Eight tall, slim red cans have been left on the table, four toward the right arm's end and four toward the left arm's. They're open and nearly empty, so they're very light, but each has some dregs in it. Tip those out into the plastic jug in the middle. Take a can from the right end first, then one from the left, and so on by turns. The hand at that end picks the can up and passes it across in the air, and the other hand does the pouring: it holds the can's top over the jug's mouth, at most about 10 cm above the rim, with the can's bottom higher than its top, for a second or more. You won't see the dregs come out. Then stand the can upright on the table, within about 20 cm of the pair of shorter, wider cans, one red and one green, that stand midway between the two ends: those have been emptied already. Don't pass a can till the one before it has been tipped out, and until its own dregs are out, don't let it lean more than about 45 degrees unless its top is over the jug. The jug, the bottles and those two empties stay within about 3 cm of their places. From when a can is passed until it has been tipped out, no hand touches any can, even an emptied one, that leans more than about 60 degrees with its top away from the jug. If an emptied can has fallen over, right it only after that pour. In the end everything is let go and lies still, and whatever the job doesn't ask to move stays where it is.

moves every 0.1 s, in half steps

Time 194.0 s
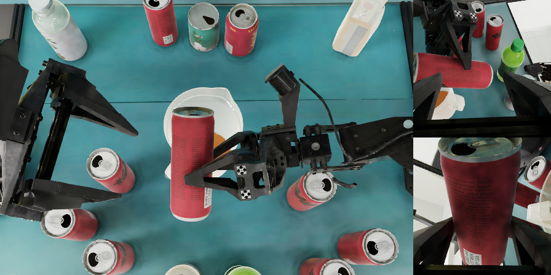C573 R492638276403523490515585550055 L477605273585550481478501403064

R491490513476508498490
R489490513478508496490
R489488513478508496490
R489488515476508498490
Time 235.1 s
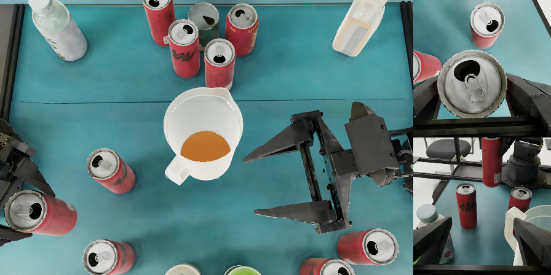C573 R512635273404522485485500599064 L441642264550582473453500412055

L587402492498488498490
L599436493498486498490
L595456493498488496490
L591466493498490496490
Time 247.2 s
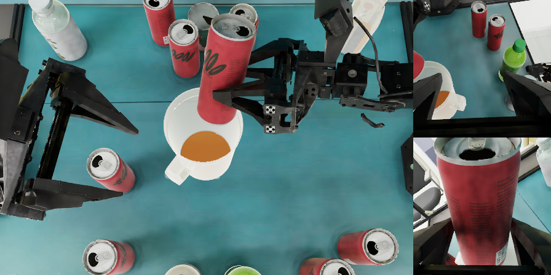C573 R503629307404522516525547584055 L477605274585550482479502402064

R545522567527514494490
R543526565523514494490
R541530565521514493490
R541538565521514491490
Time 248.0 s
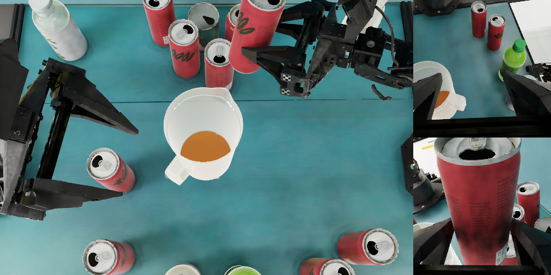C573 R514637329409522536540521589055 L477605274585550482479502402064

R536564557517512487490
R527552542509510491490
R526558534507510490490
R526570534509508489490
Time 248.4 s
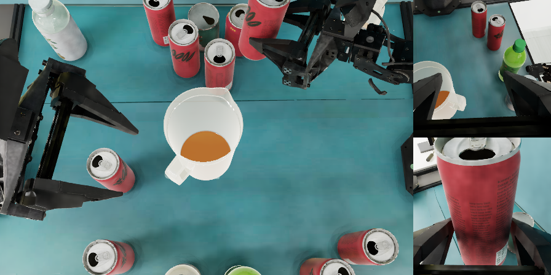C573 R518645337413523543546510588055 L477605274585550482479502402064

R529582542511510489490
R524560532507508492490
R519566519502506494490
R515582511500504494490
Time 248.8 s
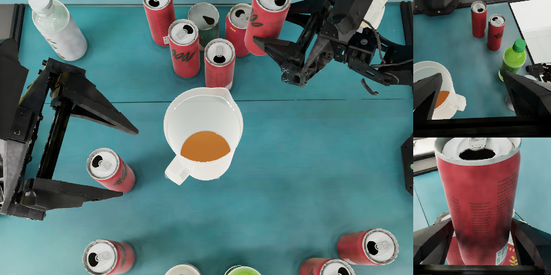C573 R521654343415523548550502587055 L477605274585550482479502402064

R517594511500504494490
R515570509
R514570503
R510582497
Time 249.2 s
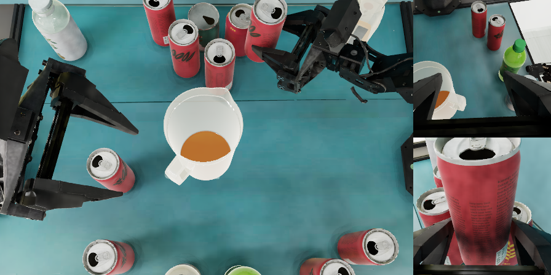C573 R522666345416523550551501586055 L477605274585550482479502402064

R511590493
R513570493
R513560493
R513556493
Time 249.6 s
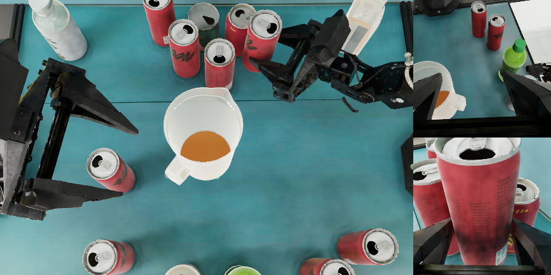C573 R521676346416523550551501586055 L477605274585550482479502402064

R513554493
R513546491
R513538493
R513532491
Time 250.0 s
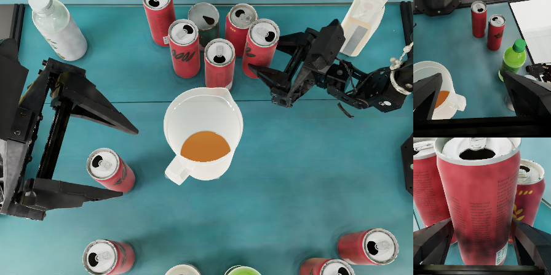C573 R522683346417524550551501586055 L477605274585550482479502402064

R511530491
R511526493
R511524493
R509524493
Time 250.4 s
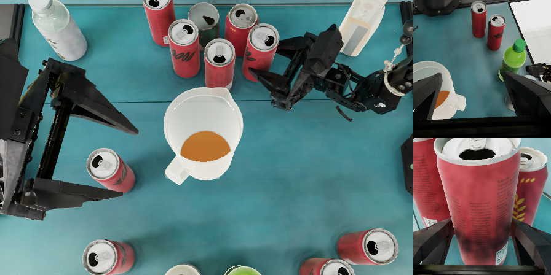C573 R522686345417524550551501586055 L477605274585550482479502402064

R509518493
R507510492
R507506492
R507506492
R506504494
R506504494
R506506494
R506506494
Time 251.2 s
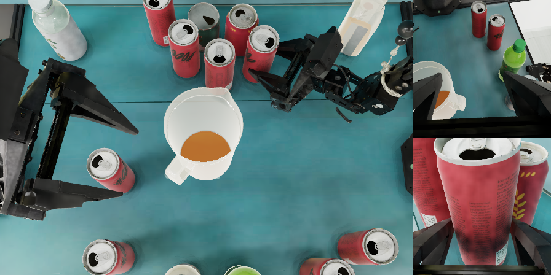C573 R522688345417524550552501586055 L477605274585550482479502402064

R506506494
R504504494500500498514
R502502496500500500510
R500500498500500500508
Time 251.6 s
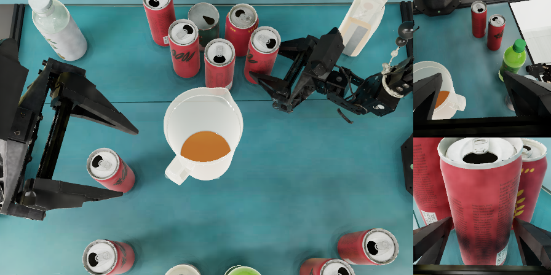C573 R523688345417525550552501585063 L477605274585550482479502402064

hold
hold
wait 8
R519482489496500496500
R540464477495500490500
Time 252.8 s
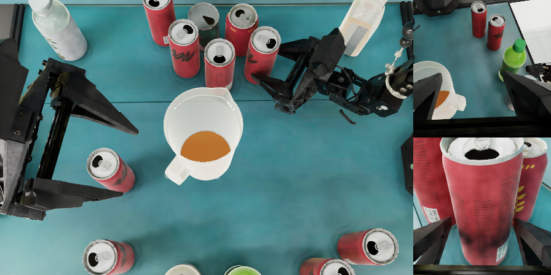C573 R524688344418527550552501585064 L477605274585550482479502402064

R549448465493498487500
R549444457493496487500
R548448453493494485500
R542452447493492485500
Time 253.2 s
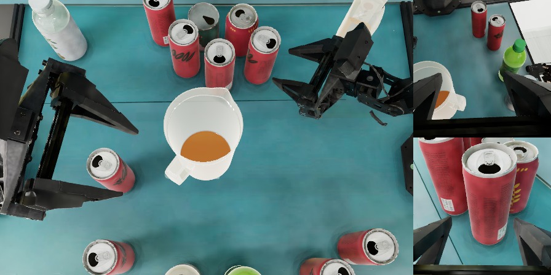C573 R534678336419537547550501586064 L477605274585550482479502402064

R536454440493488487500
R533456436493486487500
R519472459497490492500
R519474457497490490500
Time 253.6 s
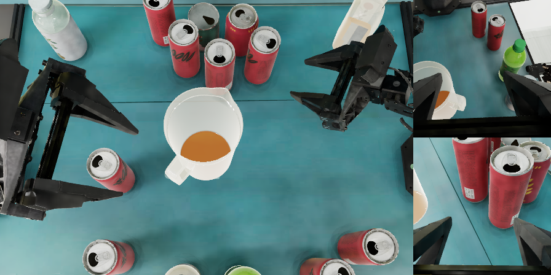C573 R540671327419543540544501590064 L477605274585550482479502402064

R522468449495488488500
R527458438495484486500
R517472459497488490500
R517470459497488490500
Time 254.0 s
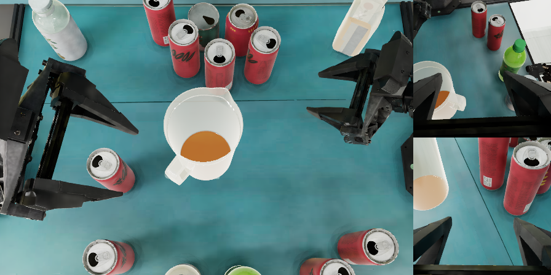C573 R545665317420550532537500593064 L477605274585550482479502402064

R517462453497486490500
R520450441495482488500
R509458461496488494500
R511458459499486492500
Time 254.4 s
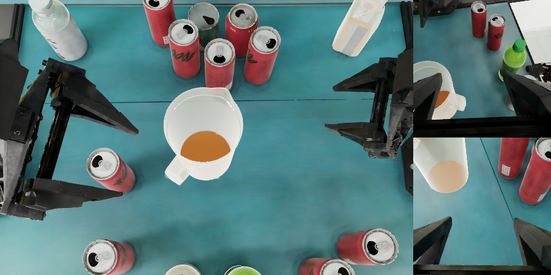C573 R550661309421556524529500596064 L477605274585550482479502402064

R514454451499482490500
R518444439499476488500
R523452433497472486500
R525458430497470486500
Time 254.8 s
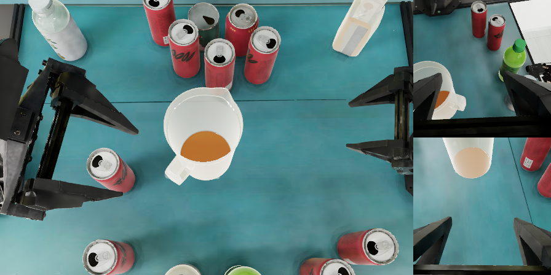C573 R556654298423563511514500599064 L477605274585550482479502402064

R518466441499474488500
R519474437501472488500
R523480433501468486500
R516482447501474490500
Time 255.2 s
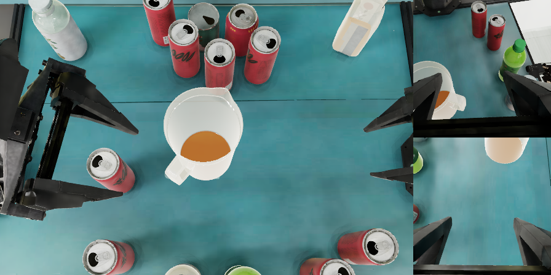C573 R561653287428569498496499600064 L477605274585550482479502402064

R516490447501474490500
R520498439501468488500
R514496451501474490500
R511500455503476492500 L510528499499500492500
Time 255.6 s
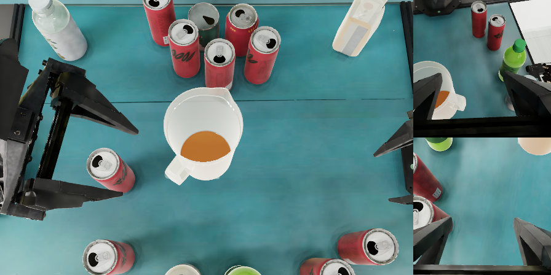C573 R566654279434574487480499598064 L477606274585549482479502402064

R514504451503474492500 L522554496497500482500
R514504451503474492500 L522558496497500482500
R513510453503474490500 L522562496495500482500
R513516457505476488500 L524570498495500480500
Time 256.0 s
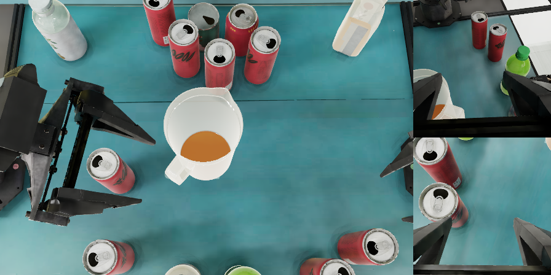C573 R569656271440577478465499594064 L481615273591538481479502402064

R515518455505476488500 L524574498495500480500
R510514467505482490500 L518554499499500486500
R508514473505486492500 L514544501499498488500
R506512476505488492500 L514542503499498490500
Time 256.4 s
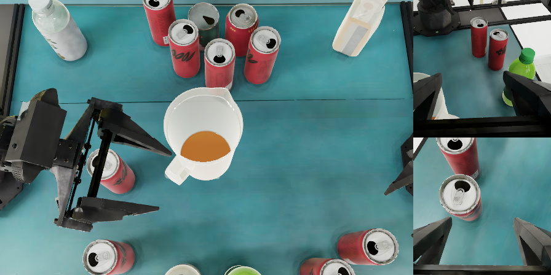C573 R571657266445579473455499589064 L484623272593530481479503402064

R506512476504486494500 L512542501499498490500
R503512480504490494500 L510536501499500492500
R501510482504492494500 L508530503498500494500
R501506482502492496500 L506526502500500496500
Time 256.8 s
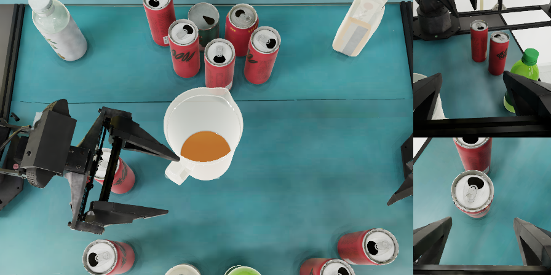C573 R573659263449581470448499586064 L487629272595524480479502402064

R501506486502494496500 L504524504500498496500
R499506488502494496500 L506524504500498496500
R499508486502494494500 L504522504
R499506488502494494500 L504520504500498496500
